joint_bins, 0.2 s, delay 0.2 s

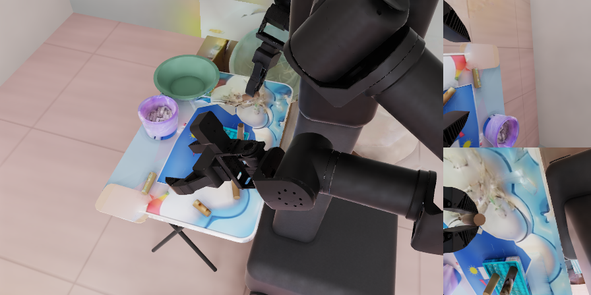R joints -15 -74 74 -124 71 -2 32, 199 -190 64, 23 34 -91, 19 90 39, 18. L joints 57 12 3 -143 7 25 -2, 275 216 182, 82 -15 -55, -17 -99 1, 94. Camera 23 671 892, 19 -59 -79, -95 -30 0

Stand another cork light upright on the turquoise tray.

111 158 122 167 61 109 160 0 128 128 128 128 128 128 128 255
